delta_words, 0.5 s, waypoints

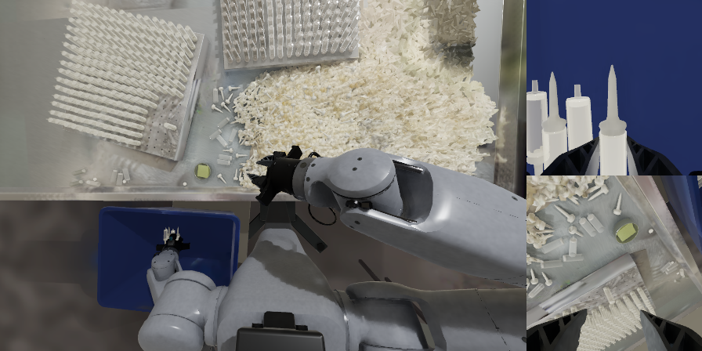R -52 432 -7, -70 70 9, -52 -42 -74, 35. L -503 877 -369, -32 94 10, 94 33 -5, 17. Camera 713, -7 100 -5, 100 7 0

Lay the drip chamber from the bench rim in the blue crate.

R open 1 L left 2 up 2 away 1 tipaway 0 close 17
